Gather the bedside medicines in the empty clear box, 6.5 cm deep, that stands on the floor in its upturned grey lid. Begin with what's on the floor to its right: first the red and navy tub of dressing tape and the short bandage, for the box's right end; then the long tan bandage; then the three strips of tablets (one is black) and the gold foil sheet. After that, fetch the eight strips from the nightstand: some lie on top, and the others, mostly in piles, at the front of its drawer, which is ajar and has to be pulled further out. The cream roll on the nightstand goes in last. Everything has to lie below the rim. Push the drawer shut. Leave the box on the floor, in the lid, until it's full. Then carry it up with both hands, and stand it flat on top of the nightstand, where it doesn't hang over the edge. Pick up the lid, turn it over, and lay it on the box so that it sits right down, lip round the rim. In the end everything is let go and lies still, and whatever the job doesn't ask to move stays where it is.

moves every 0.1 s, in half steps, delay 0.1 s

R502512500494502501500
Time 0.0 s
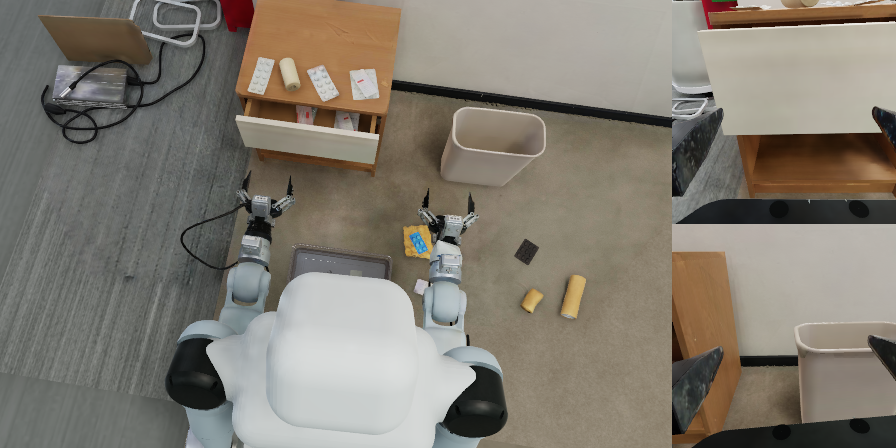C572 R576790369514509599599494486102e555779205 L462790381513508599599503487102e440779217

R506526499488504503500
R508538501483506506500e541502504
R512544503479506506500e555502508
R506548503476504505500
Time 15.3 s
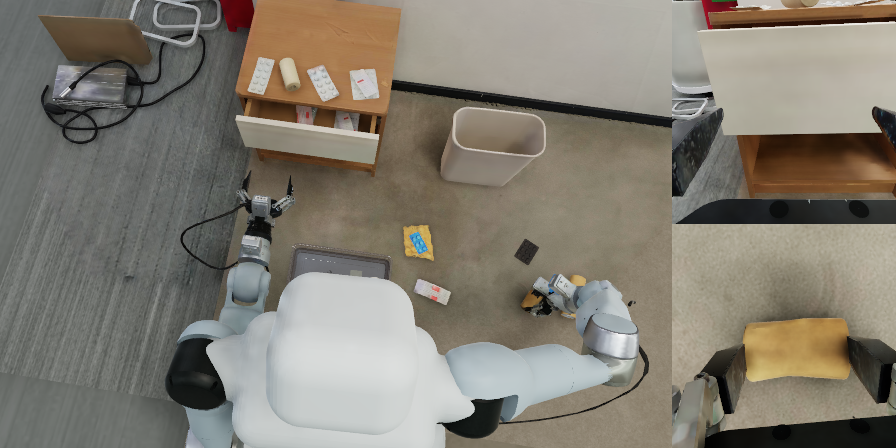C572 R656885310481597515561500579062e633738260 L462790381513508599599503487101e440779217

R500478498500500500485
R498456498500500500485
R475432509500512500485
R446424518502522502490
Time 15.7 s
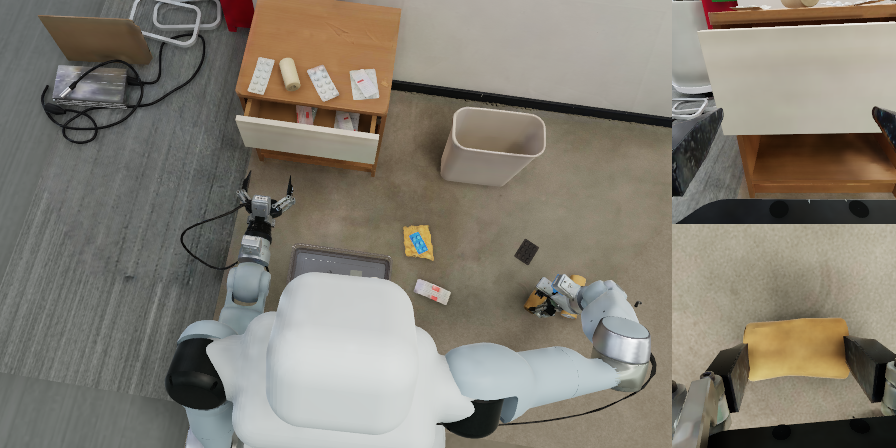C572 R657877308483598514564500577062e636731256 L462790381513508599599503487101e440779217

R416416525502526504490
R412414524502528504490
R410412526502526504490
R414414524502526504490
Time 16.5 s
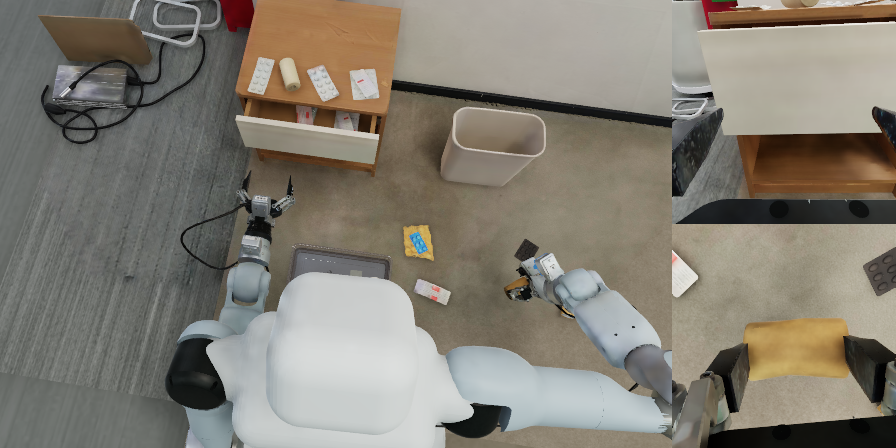C572 R630847315489597521588500547062e641706239 L462790381513508599599503487101e440779217

R496496502
hold
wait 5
R488502501500502500490
R476504505500504500490
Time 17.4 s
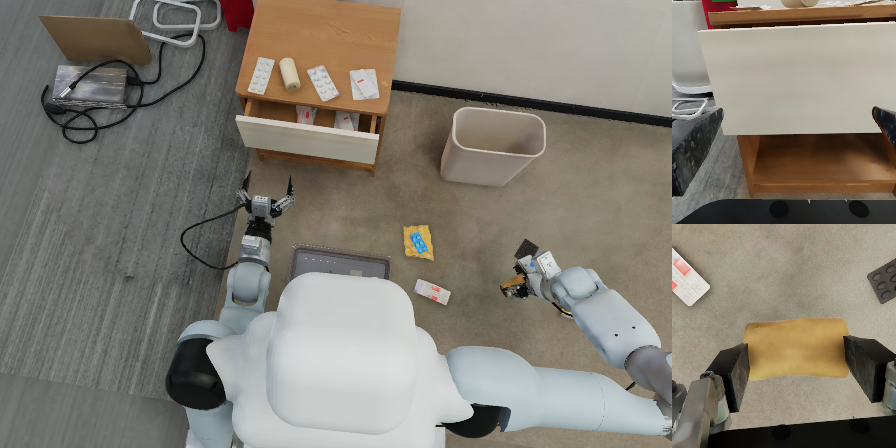C572 R630846315489597521589500547062e641706239 L462790381513508599599503487101e440779217

R456508507500506500490
R447510508500508500490
R436512507500508502490
R436512507498508502490
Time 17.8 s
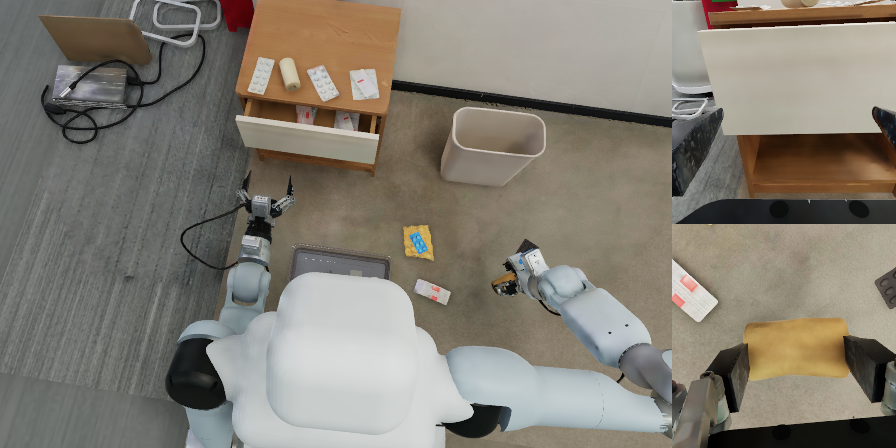C572 R621847318491597522591499541062e641708240 L462790381513508599599503487101e440779217

R436512507498508502490
R439510509500508502490
R438512507500508502490
R438512507498508500490
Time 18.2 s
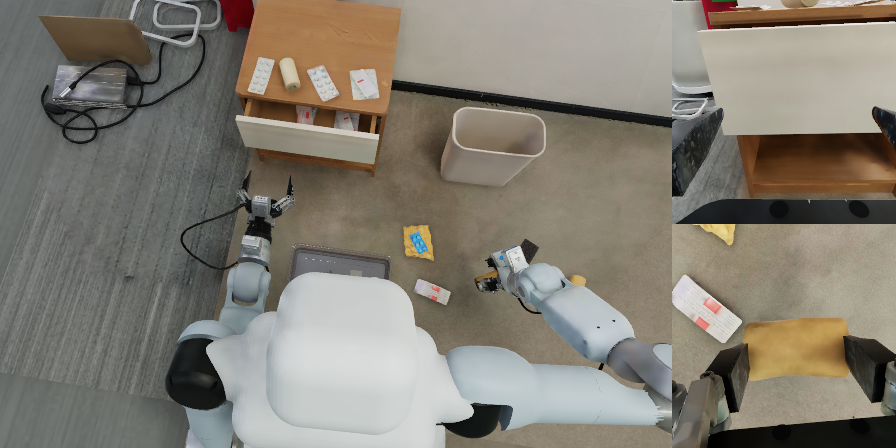C572 R610849320492597523594499534062e641712243 L462790381513508599599503487101e440779217

R436512507498508500490
R437510509500508502490
R438510507500508502490
R439510509500510502490
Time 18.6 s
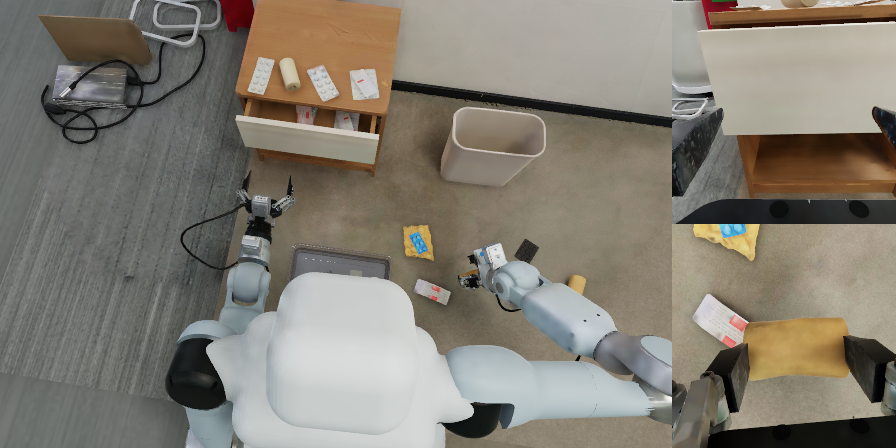C572 R600851322494597523596499529062e640717247 L462790381513508599599503487101e440779217

R437512509498510502490
R439512509498508502490e492526537
R441510509500508500490e490524539
R443508510502508500490
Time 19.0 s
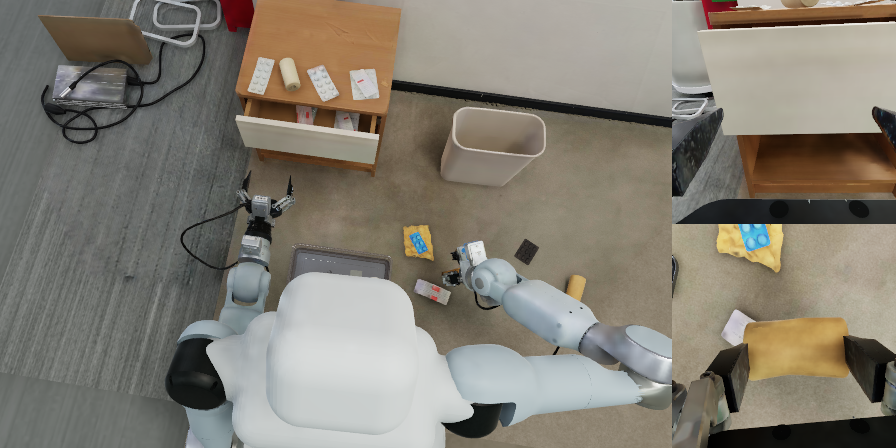C572 R588853325496597523598499520062e639723253 L462790381513508599599503487101e440779217

R437510509500508502490
R439512509498508502490
R439512509500508500490
R441510511500510500490
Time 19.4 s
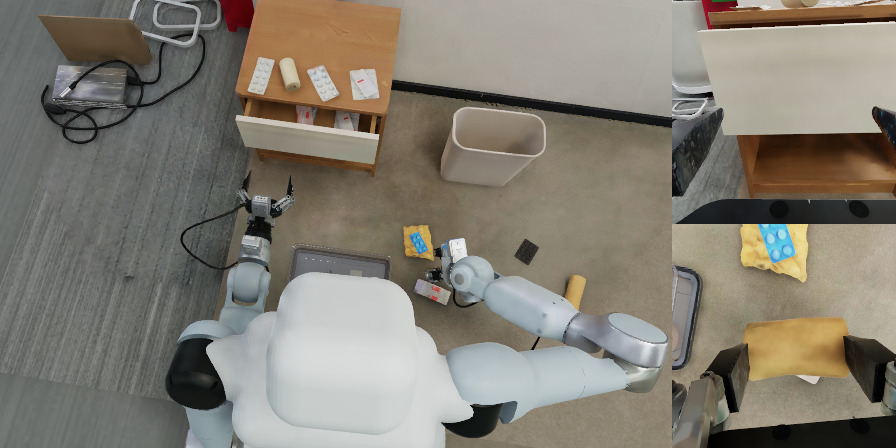C572 R577855327498597524599499514062e636730260 L462790381513508599599503487101e440779217

R438510507500510502490
R441510511500510502490e479530543
R441512509500510502490e477530545
R443512512500508500490
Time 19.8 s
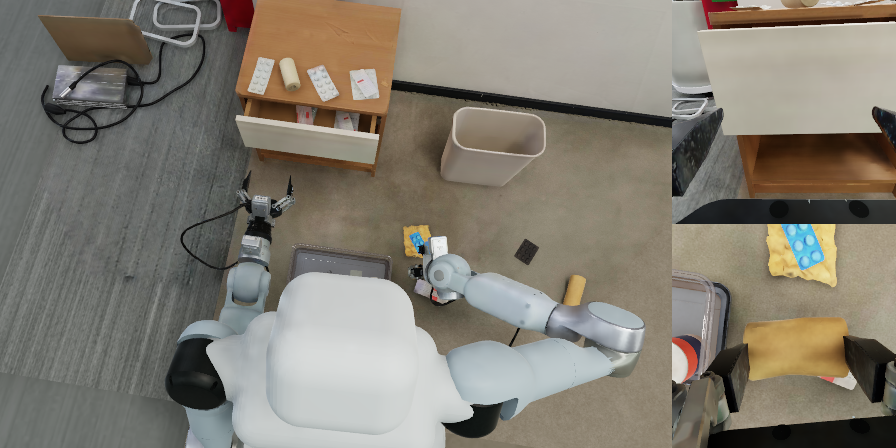C572 R565856329498597524600500506062e631737267 L462790381513508599599503487101e440779217

R445512510500508500490
R445512510500510500490
R445512508498510500490
R443512508498510500490
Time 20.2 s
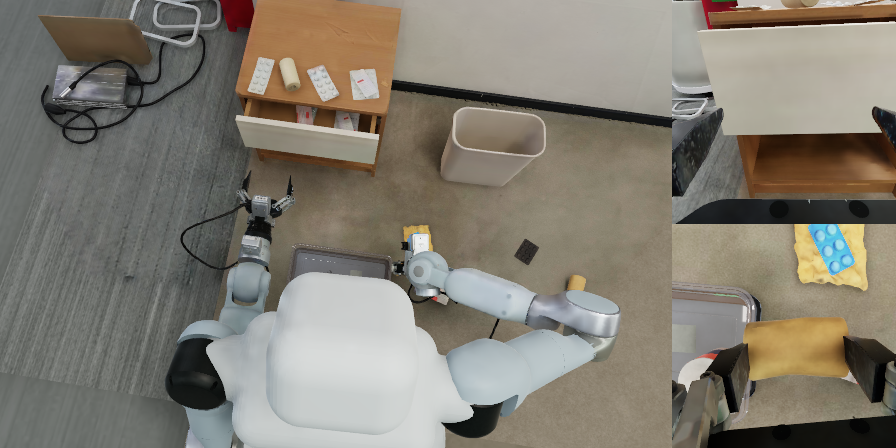C572 R554858332500597524600500500062e625745274 L462790381513508599599503487101e440779217

R445512512500510500490
R445514510500510500490
R445514508500510500490
R445512508500510502490
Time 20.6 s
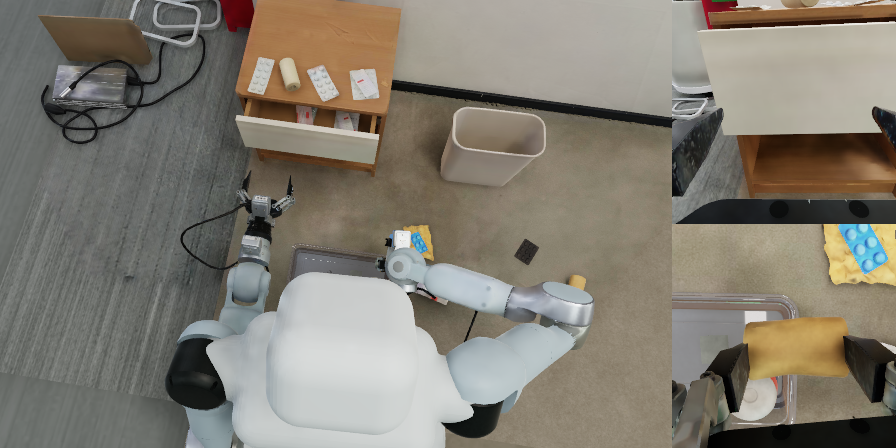C572 R543860334502597524600499493062e617752279 L462790381513508599599503487101e440779217

R447518508500512502490
R449522510500512500490
R460538504498508500490
R476552503
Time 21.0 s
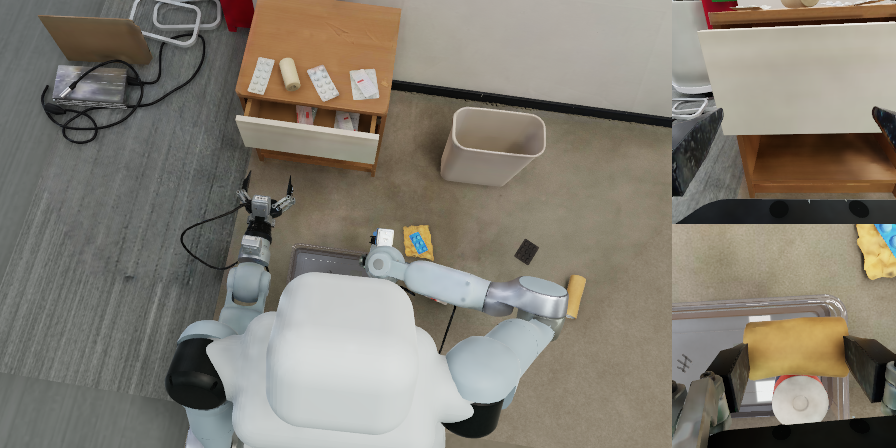C572 R532863337503597524599501486062e609759283 L462790381513508599599503487101e440779217

R496562498
R501564494
R503564492
R503564494
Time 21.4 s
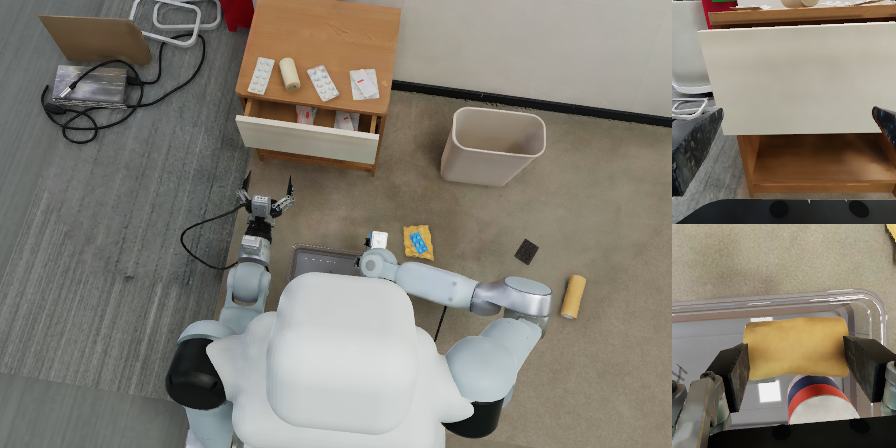C572 R531873337503597524599501486062e604763284 L462790381513508599599503487101e440779217

R503550494
R505538493
R502522496500500498514
R499512494500500498508
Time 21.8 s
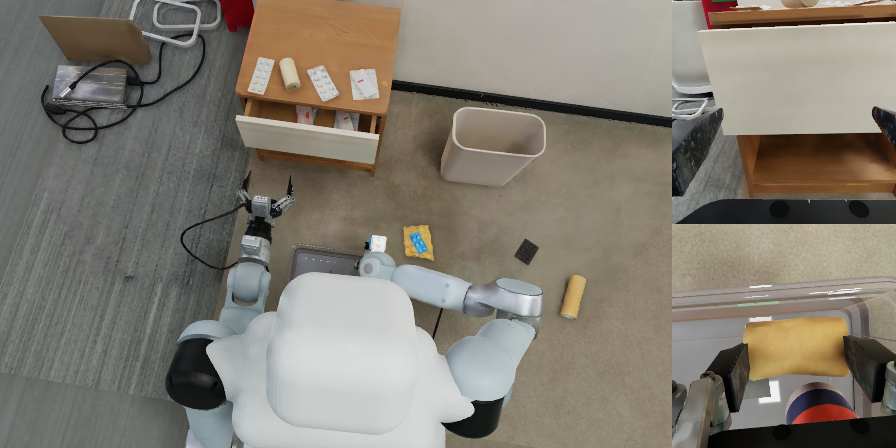C572 R532882337503597524599500485063e601765284 L462790381513508599599503487101e440779217

R500504496500500500506
R500504496
R498460484
R495416474
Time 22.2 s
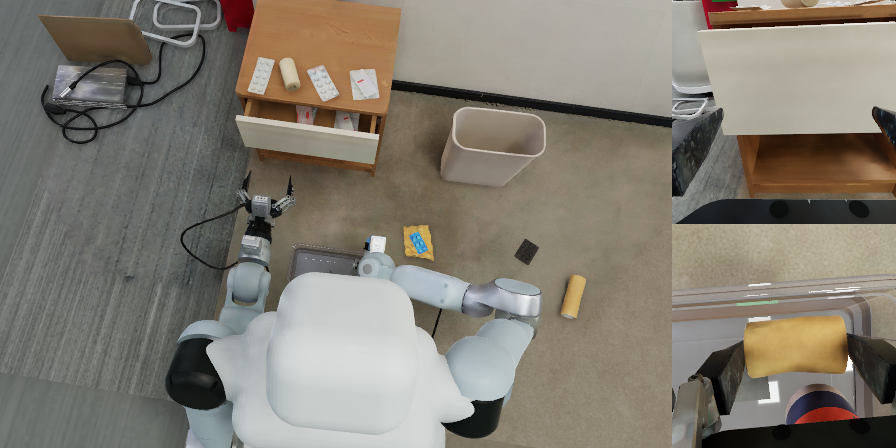C572 R533880335504597523599499485070e603764283 L462790381513508599599503487101e440779217

R508392479
R523394487504502504500
R551404488504504502500
R557408488504506502500
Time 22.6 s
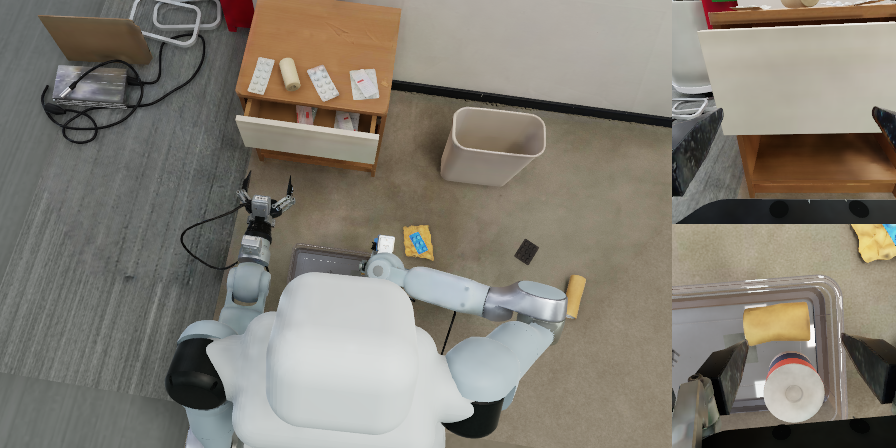C572 R538860331504597524599500483070e614756279 L462790381513508599599503487101e440779217

R566408493506506499500
R564408493506506501500
R563410491504506502500
R565410491504504500500
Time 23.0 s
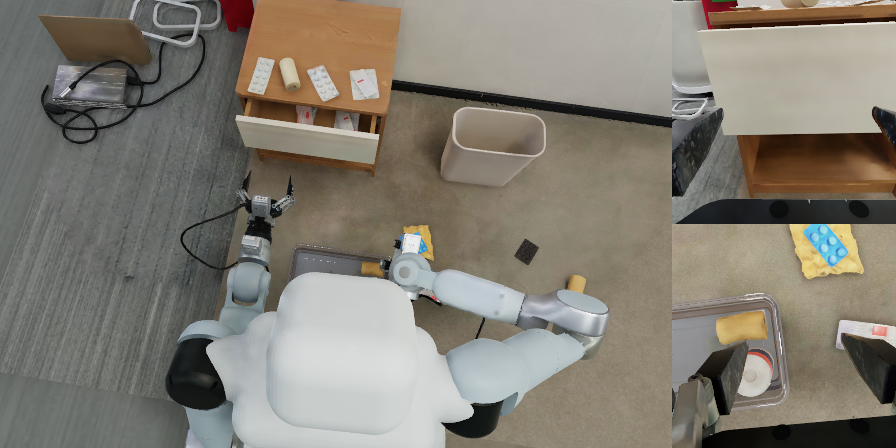C572 R553843329506596526598499479070e626744271 L462790381513508599599503487101e440779217

R566408493506504499500
R566408493506506499500
R536444496e527444473
R508478501e509476495
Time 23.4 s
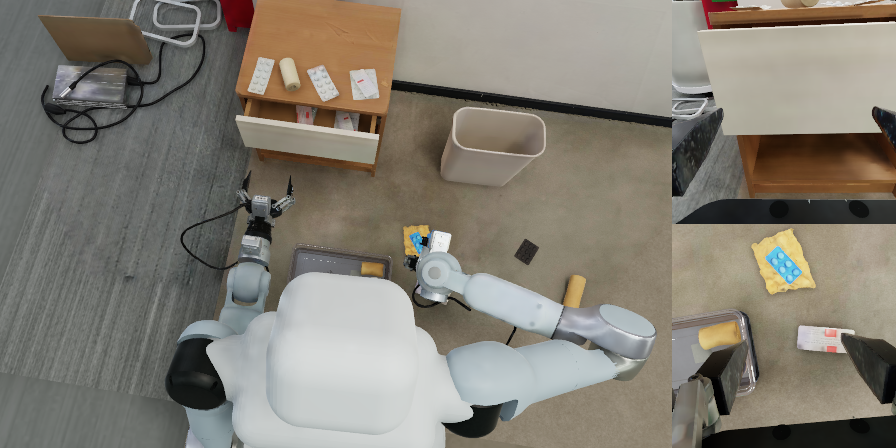C572 R565827327508595529597499475070e634732263 L462790381513508599599503487101e440779217

R496498498
hold
hold
R500502504e502498498
R506508521504502504500e501502494
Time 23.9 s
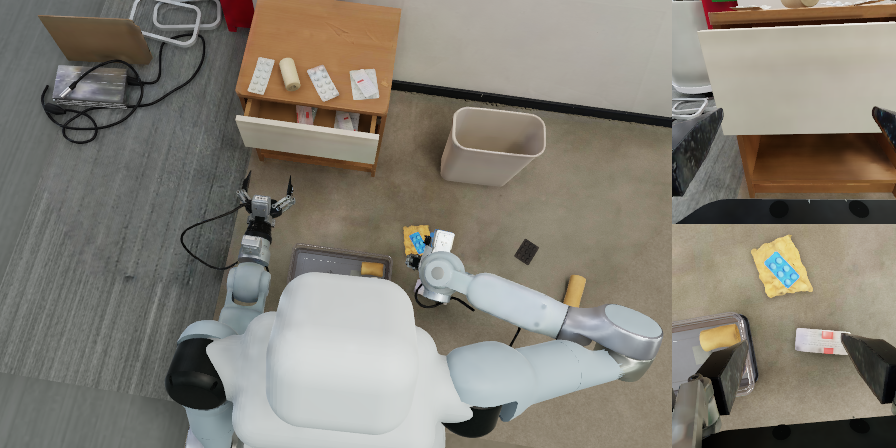C572 R565827327508595529597500476070e635730263 L462790381513508599599503487101e440779217

R519518544508504503500e501506490
R537528562510506503500e498512484
R551536575515506504500e498514480
R570542585517508504500e499516476
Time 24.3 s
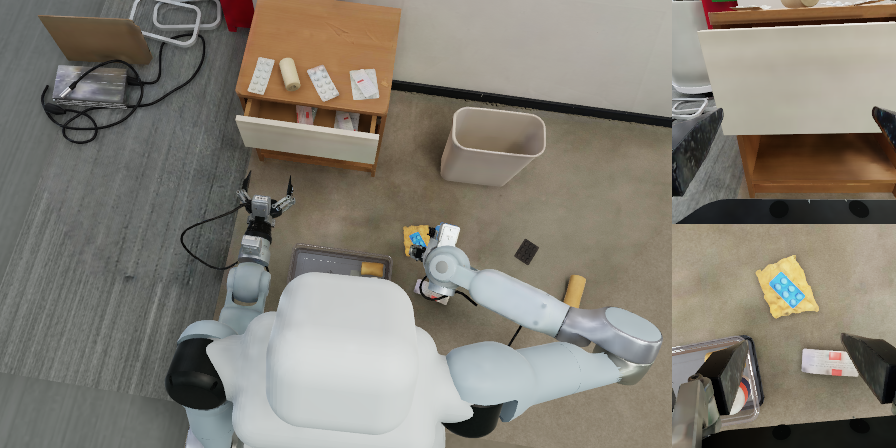C572 R569831340504593537596506474070e635732260 L462790381513508599599503487101e440779217

R594548584516510500500e497518472
R616552584516510498500e497522470
R633558572514508498500e496520464
R653562554512508497500e496520462
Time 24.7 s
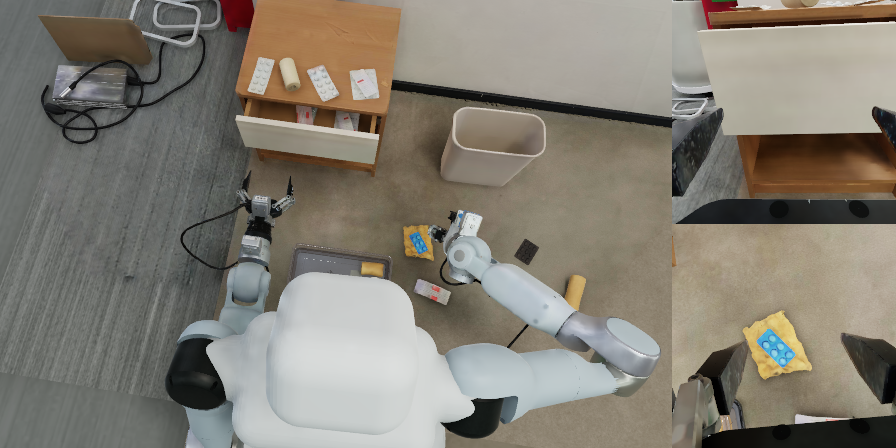C572 R588840357505587548595511471070e635735255 L462790381513508599599503487101e440779217

R672564531509508495500e495518458
R688566505505508493500e495514456
R699566478501508492500e495512456
R702566450497506490500e495510456
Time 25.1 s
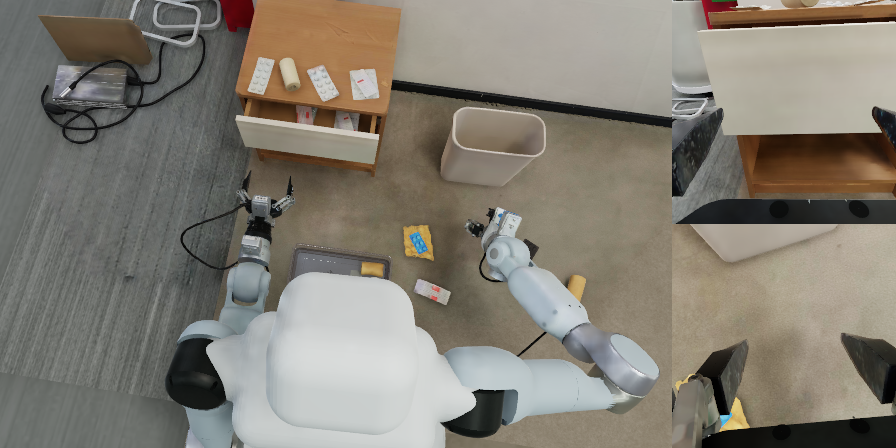C572 R621852361508584554595510469070e634738247 L462790381513508599599503487101e440779217

R700564419493506491500e495506454
R694560396489506493500e495504456
R684552377487506495500e495502458
R668544365485508496500e496500460
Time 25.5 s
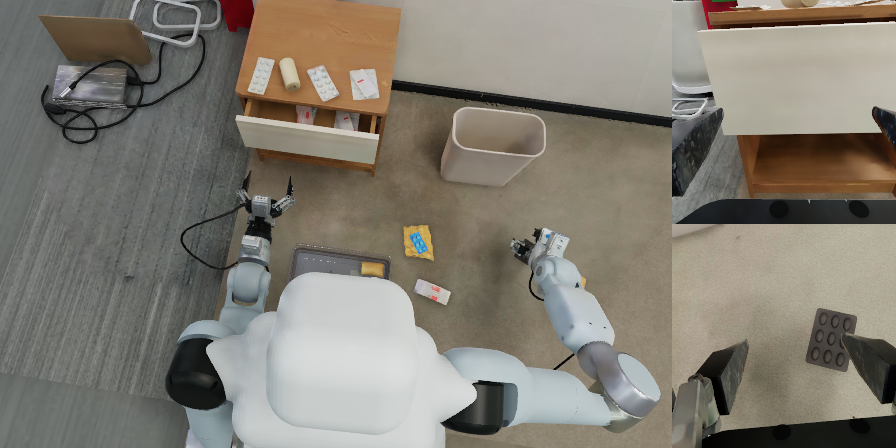C572 R656863345512586549595505468070e633739239 L462790381513508599599503487101e440779217

R649536357483508496500e496498464
R626526361484508498500e496496468
R605518372486508500500e497496472
R582512390488508501500e498496478
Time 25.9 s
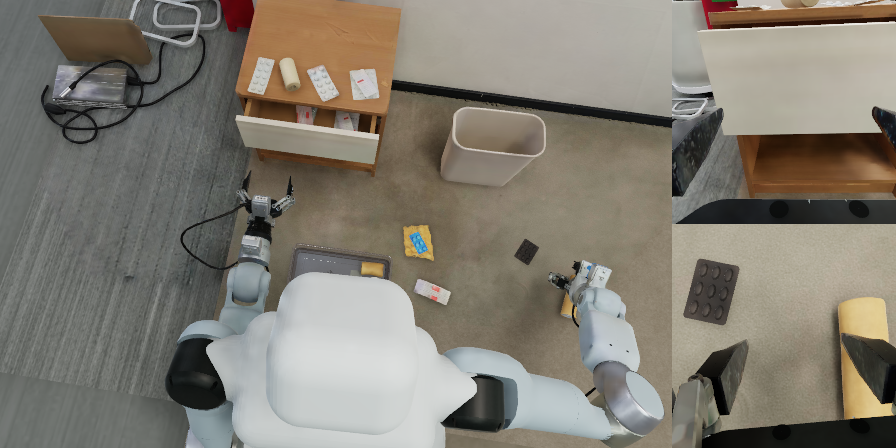C572 R681868319514591540593501465070e632739233 L462790381513508599599503487101e440779217

R561508415492506501500e498496484
R536504448494504499500e499498490
R517502474e499498494
R505500491
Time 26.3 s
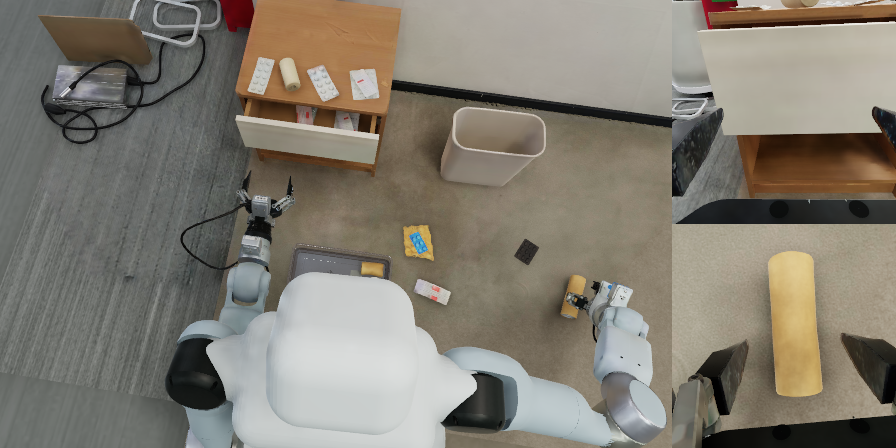C572 R688869308515592536592500462070e632739230 L462790381513508599599503487101e440779217

R504500496
R504500496
R504500496
R502500496
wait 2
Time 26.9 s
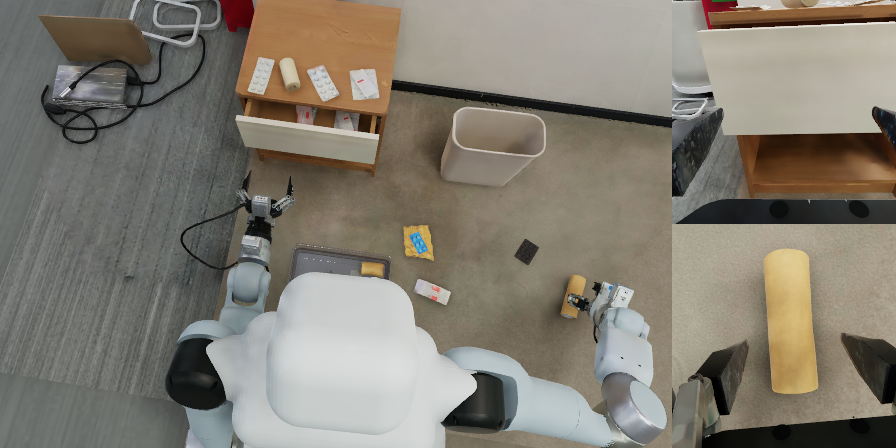C572 R689869307515592535592499462070e632739231 L462790381513508599599503487101e440779217

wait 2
R501514506
R503526510
R502542516
R508548519
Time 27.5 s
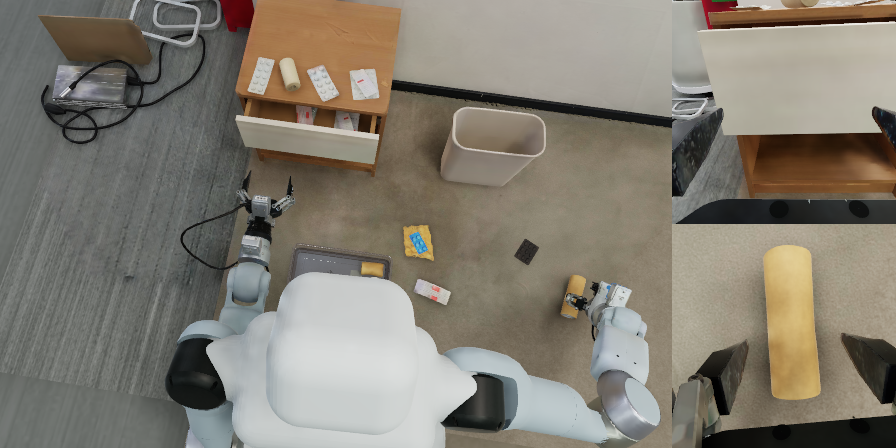C572 R689874309515592535593499462070e630744234 L462790381513508599599503487101e440779217

R509552525502502500492
R513552525502502500492
R510532515500502500473
R511510505500502500477
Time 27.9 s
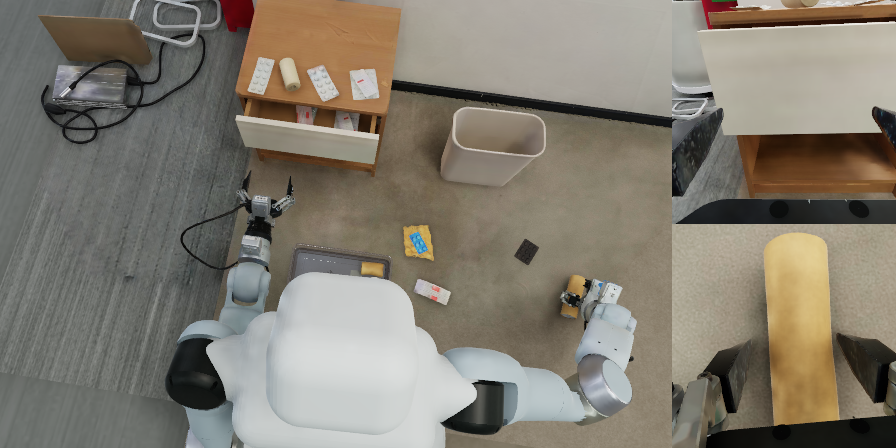C572 R689883313515592536592500462057e626752243 L462790381513508599599503487101e440779217

R508500501500500500470
R500502502500500500481
R498482502500500500485
R496462502500500500485
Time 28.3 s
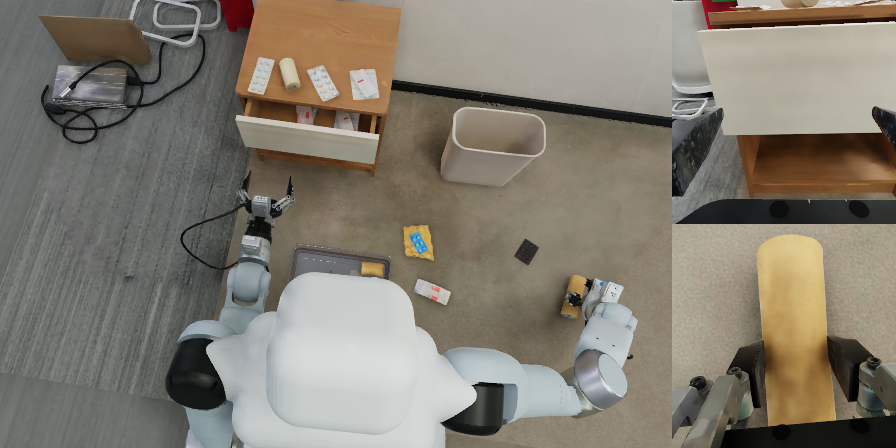C572 R690882313515592535592500461042e626751243 L462790381513508599599503487101e440779217

R482444502502490500485
R460440506502482502490
R442438504500476504490
R434434507501474506490
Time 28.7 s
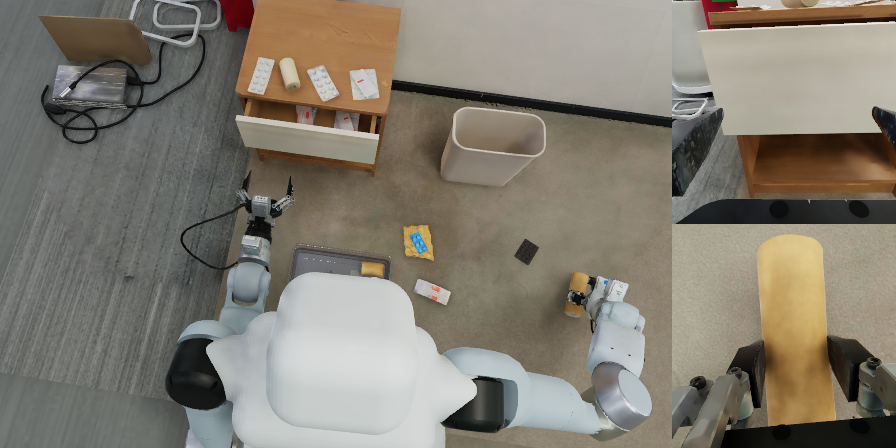C572 R686870313511592537595501470042e631741234 L462790381513508599599503487101e440779217

R432434505501474506490
R432436505503474506490
R456462503500484504490
R480490498500494502490
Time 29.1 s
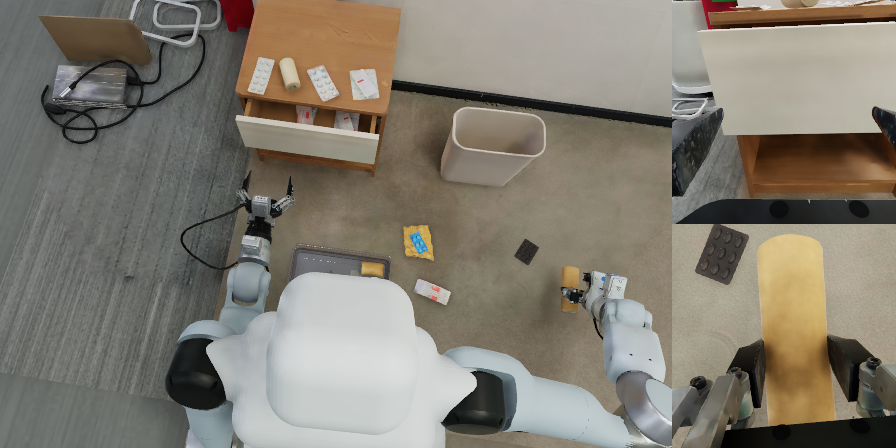C572 R675858314503592539599504484042e636728230 L462790381513508599599503487101e440779217

R492502499
hold
hold
hold
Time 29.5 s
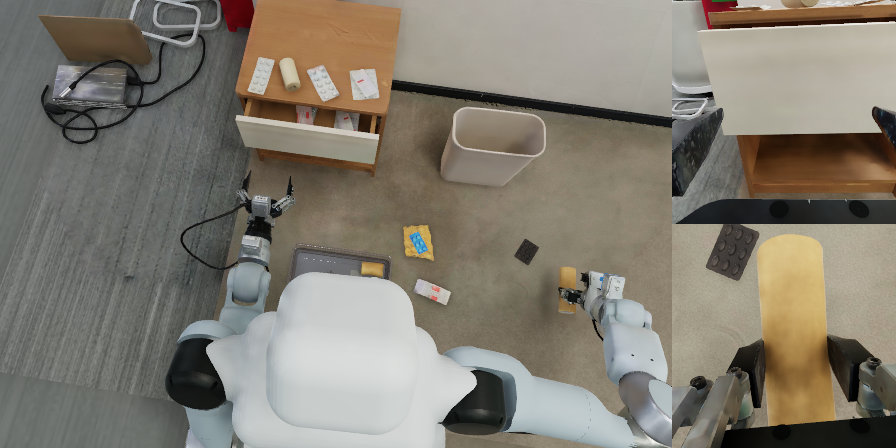C572 R674859314502592539599504485042e637727229 L462790381513508599599503487101e440779217

R491502505e500502502
R465512514500496504490e498510504
R426526524499490510490e495520511
R384536539500488518490e492532517
R345536555502484522490e490538523
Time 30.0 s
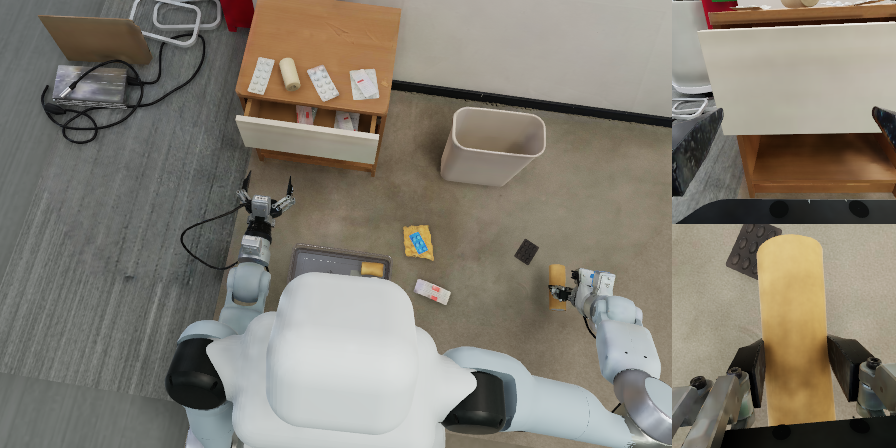C572 R662863318495592539599510489042e636730232 L462790381513508599599503487101e440779217

R308534569503478526490e487544532
R277526579503472528490e485550544
R250512588503466530490e484552556
R230492588505460530490e482548570
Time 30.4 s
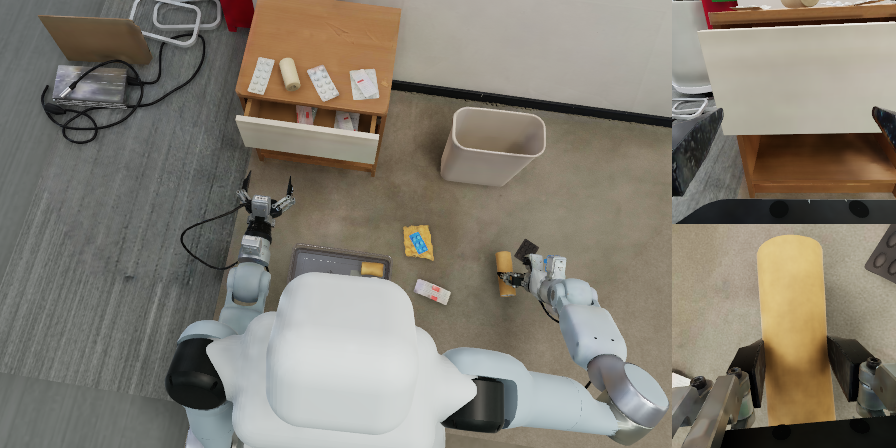C572 R620868332471588537596529507042e633739240 L462790381513508599599503487101e440779217

R216468586507454529490e479542583
R210448572507450525490e478534595
R214430556508444521490e476524607
R230416532508440517490e475512615
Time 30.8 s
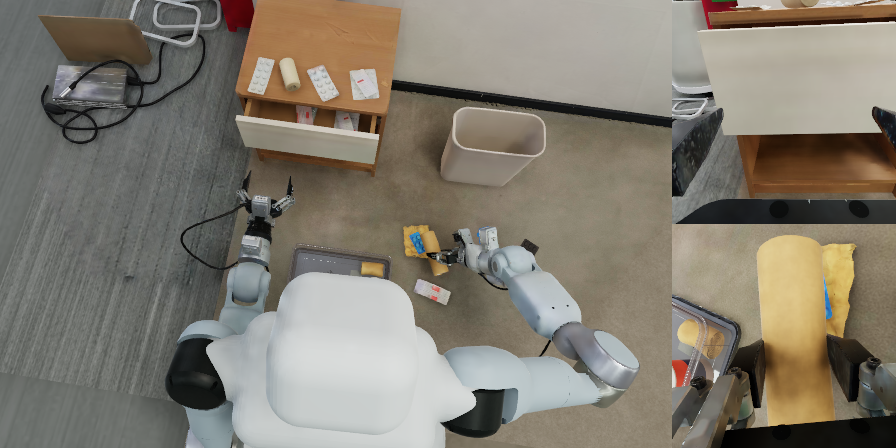C572 R563860346445579526581544538042e629745257 L462790381513508599599503487101e440779217

R255408505508438513490e473496620
R285410482509438507490e471480620
R320418459510438499490e469466618
R359428443509438493490e468452614
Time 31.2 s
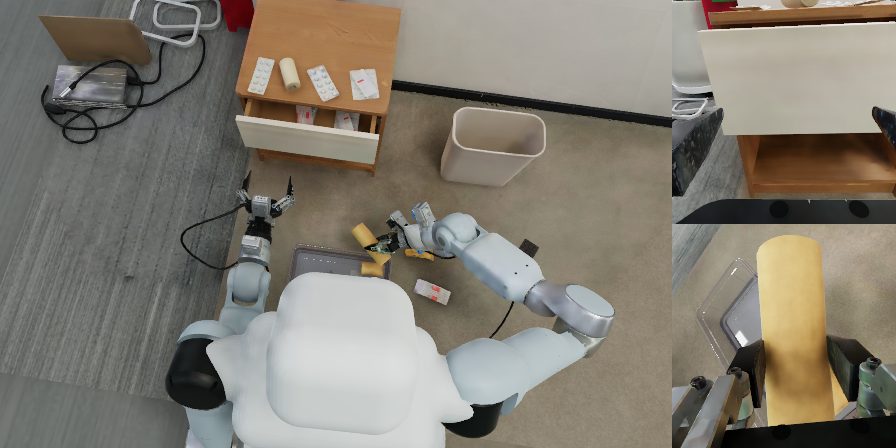C572 R519843343434575504555545570042e623743280 L462790381513508599599503487101e440779217

R396440435509442489490e469442606
R434454433508446485490e470434594
R467468435508452483490e471432582
R490476443508458481490e473432567
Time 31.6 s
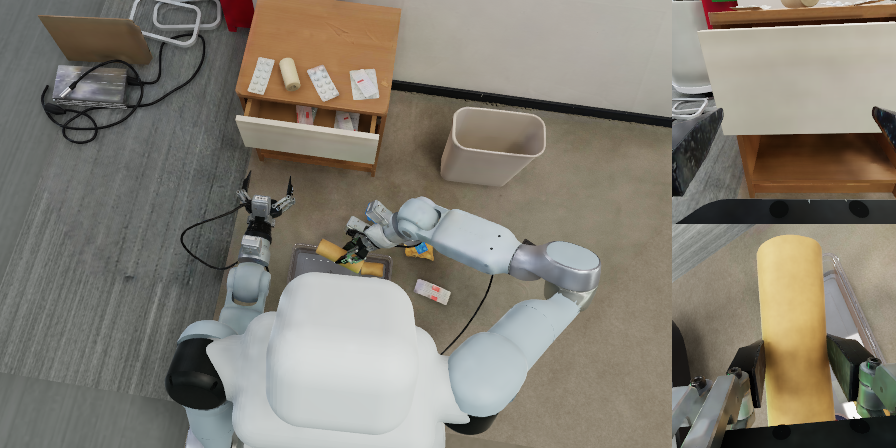C572 R503833330443581485529537588042e617733298 L462790381513508599599503487101e440779217

R507486453506466481490e476438555
R514490462504474483490e479446543
R519494474503480488490e485458530
R514496484503488492490e492474517
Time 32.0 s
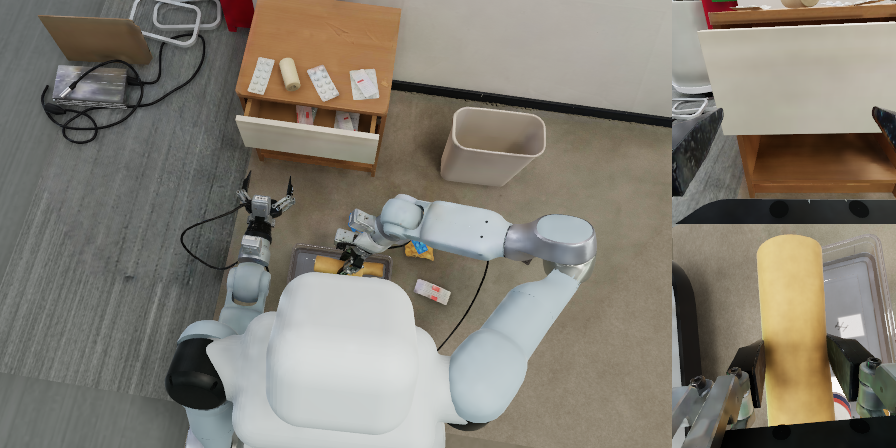C572 R505831322455587478515532594042e613723307 L462790381513508599599503487101e440779217

R508500495502496496490e497488506
hold
hold
hold
